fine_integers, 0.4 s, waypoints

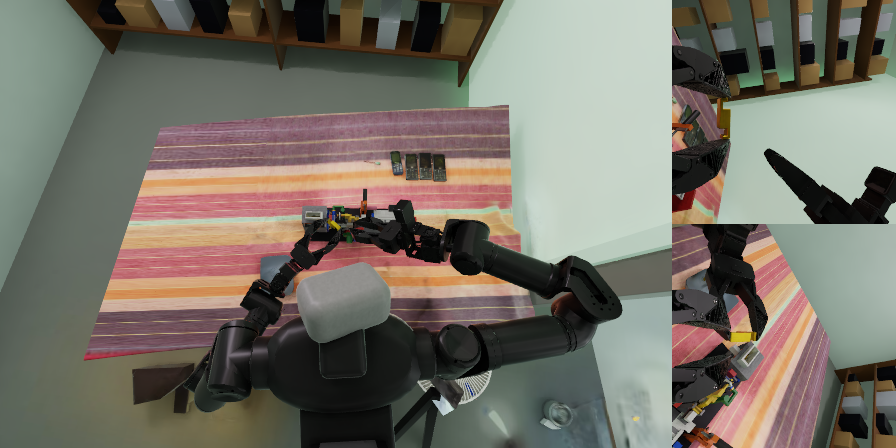R 350 -59 333, 42 73 -55, 73 -63 -28, 28. L 374 8 283, 67 -72 18, -70 -69 -17, 48. Camera 66 0 1286, 30 0 -96, -5 -100 -2
35023,-5894,33339,-21846,-8073,-9694,2847,37437,788,28254,15351,-8364,19906,4769

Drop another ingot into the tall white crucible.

35054,-5875,33369,-21890,-8200,-9797,2904,37638,132,28746,15128,-8093,20173,417
